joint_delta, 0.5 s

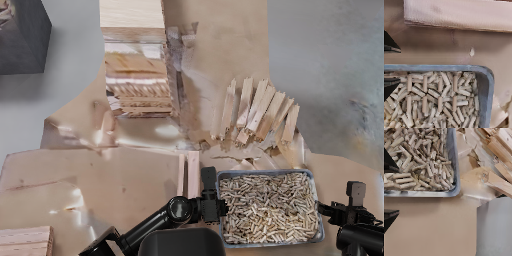R joints 17 -26 -33 -107 -4 66 45, 357 -515 102, 59 13 -80, -1 -98 -17, 49. L joints -27 4 -59 -84 106 31 79, 359 -127 86, 20 -19 -96, -1 -98 19, 34. Camera 10 -9 1320, 49 -3 -87, -5 -100 1

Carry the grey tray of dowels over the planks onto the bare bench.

R425485530601491471501471 L494503466504546475512490
